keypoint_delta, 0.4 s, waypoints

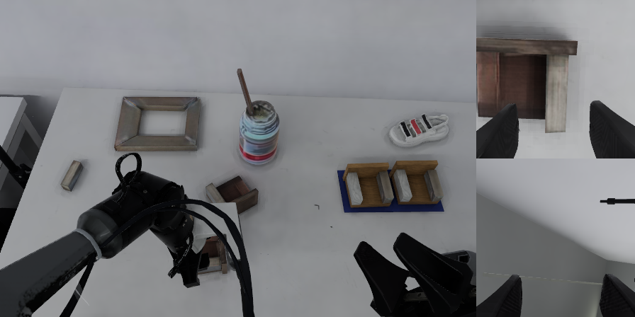R 144 393 154, -69 -47 54, -45 87 19, 46. L -70 678 267, 18 98 6, 18 3 -98, 41. Camera 762, 0 83 56, 100 0 0

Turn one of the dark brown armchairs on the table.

R496505507495510507501504502 L499508496494499494497503486
